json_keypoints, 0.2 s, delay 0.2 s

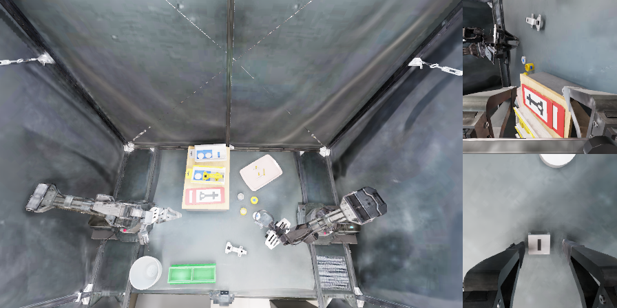R -49 -227 16, 18 17 -97, 74 -67 2, 41. L -6 222 179, 0 -81 -58, 0 58 -81, 62. Camera -164 1 1135, 44 -2 -90, 1 -100 3
{"right": {"points": [-70.4, -248.2, 132.1, -71.5, -206.8, 15.4, -26.3, -247.9, 16.4]}, "left": {"points": [-6.6, 319.6, 248.5, -6.3, 245.7, 145.4, -6.0, 198.2, 212.0]}}

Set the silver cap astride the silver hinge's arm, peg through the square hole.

{"right": {"points": [-73.0, -244.1, 130.9, -73.7, -201.5, 14.6, -28.4, -243.3, 15.3]}, "left": {"points": [-6.5, 319.6, 248.5, -6.3, 246.0, 145.2, -6.0, 198.0, 212.2]}}
